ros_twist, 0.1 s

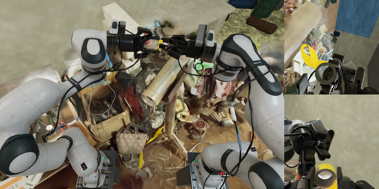R 422 -30 675, 27 96 0, 96 -27 0, 40. L 414 -1 673, 19 -96 -22, 29 -16 94, 61. Camera -163 50 1195, 51 1 -86, 2 -100 0

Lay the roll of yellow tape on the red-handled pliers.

right_twist: {linear: {x: 0.000, y: 0.000, z: 0.000}, angular: {x: 0.00, y: 0.00, z: 0.00}}
right_gripper: {position: 0.000}
left_twist: {linear: {x: 0.004, y: -0.027, z: -0.005}, angular: {x: 0.00, y: 0.00, z: 0.00}}
left_gripper: {position: 0.061}
